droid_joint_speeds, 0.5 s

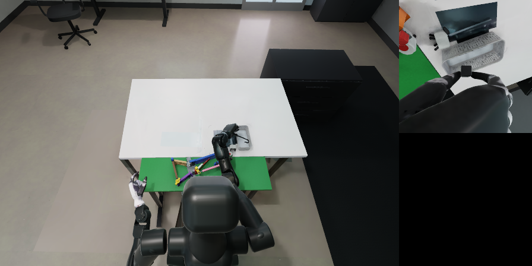R joints -66 4 -6 43 -136 14 56, 633 -222 153, 15 -50 -85, 93 -21 29, 14, tips 3 94 165, 2 130 184, -10 96 122, -27 101 119, -48 106 117. L joints 13 25 3 -25 -37 -5 28, 360 342 168, 77 -49 41, 55 83 -3, 52, tips -5 92 166, -4 159 173, 7 110 114, 24 113 115, 42 111 114. Camera -88 40 1249, 56 -3 -83, -4 -100 1

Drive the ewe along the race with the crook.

[-0.18, -0.27, -0.37, -0.21, 0.66, -0.67, 0.07, 1.00, 0.000, 0.000, 0.000, 0.000, 0.000, 0.000, 0.000, 0.000, 0.000, 0.000, 0.000, 0.000, 0.000, 0.000, 0.000, 0.00, 0.00, 0.00, 0.00, 0.00, 0.00, 0.00, 0.40, 0.000, 0.000, 0.000, 0.000, 0.000, 0.000, 0.000, 0.000, 0.000, 0.000, 0.000, 0.000, 0.000, 0.000, 0.000]
